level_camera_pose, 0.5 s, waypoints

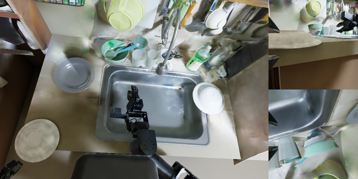R 82 783 314, -11 26 96, 29 -91 28, 39. L -429 835 -43, 54 15 83, -7 99 -13, 41. Camera 847, 11 92 38, 99 -12 0
R521696328489526596529409528039 L393709239554515583493599487041

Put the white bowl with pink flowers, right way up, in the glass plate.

R594705330576517562520402503040 L393709239554515583493599487040
